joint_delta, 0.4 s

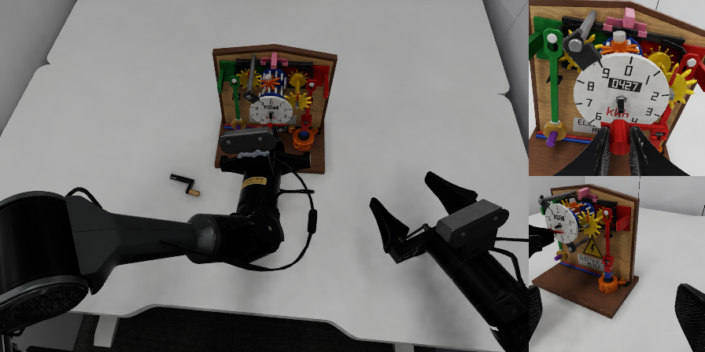R joints -14 70 -10 -55 -58 27, 285 -219 219, 84 51 -17, 52 -85 -1, 90. L joints -59 120 -70 -76 -59 35, 404 -11 175, 97 -1 -25, 4 -98 18, 12. Camera 16 -43 702, 50 5 -87, 10 -99 0

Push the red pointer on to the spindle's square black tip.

R500500500500500500501 L500499500503498497488
